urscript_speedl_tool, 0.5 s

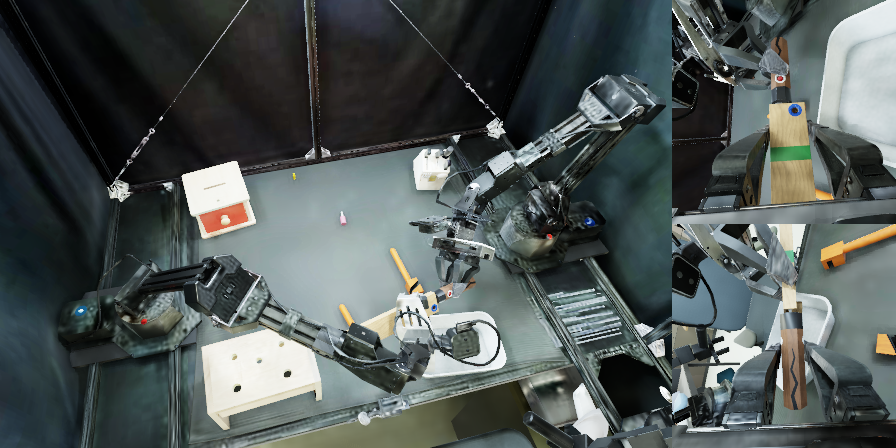R 233 773 420, -32 51 -80, -41 69 60, 24. L 169 767 379, 39 51 77, 23 75 -62, 42. Camera 905, -1 79 61, 100 1 0

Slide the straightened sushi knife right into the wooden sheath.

speedl(in_tool([-0.002, 0.002, 0.001, -0.01, -0.02, 0.01]), a=5) # right
rq_move(76) # right
speedl(in_tool([0.001, 0.002, 0.000, 0.00, 0.00, 0.00]), a=5) # left
rq_move(150) # left
